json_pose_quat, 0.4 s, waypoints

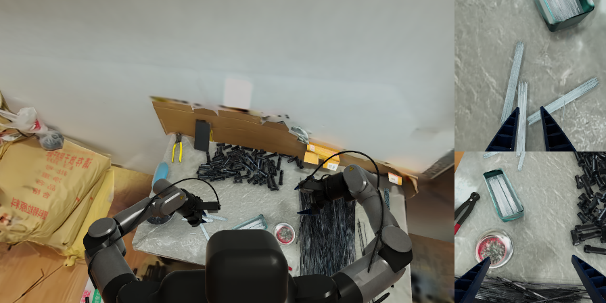R 394 -311 172, 2 59 -81, 100 -4 0, 98. L 365 80 60, -6 -43 -90, -100 1 6, 24. Camera -12 15 1313, 49 -3 -87, -4 -100 2
{"right": {"position": [0.394, -0.311, 0.172], "rotation": [0.215, -0.685, -0.660, -0.221], "gripper": 0.098}, "left": {"position": [0.365, 0.080, 0.060], "rotation": [0.176, 0.689, -0.690, 0.134], "gripper": 0.024}}

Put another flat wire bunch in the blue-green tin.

{"left": {"position": [0.378, 0.130, 0.060], "rotation": [0.161, 0.661, -0.718, 0.145]}}
